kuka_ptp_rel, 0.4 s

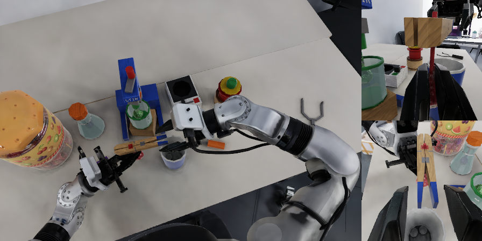R joints -62 -76 43 -16 68 21 44, 265 -41 177, 12 90 -41, 99 -13 2, 36. L joints -46 55 -69 13 -74 -45 -47, 274 24 132, 19 -95 24, -98 -20 0, 4. Camera 90 -20 680, 37 -14 -92, -35 -94 0

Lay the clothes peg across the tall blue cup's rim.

R: PTP_REL {A1 -2.91, A2 3.95, A3 1.11, A4 -0.86, A5 0.03, A6 3.08, A7 -4.07}
R: GRIP(36.1)
L: GRIP(0.0)
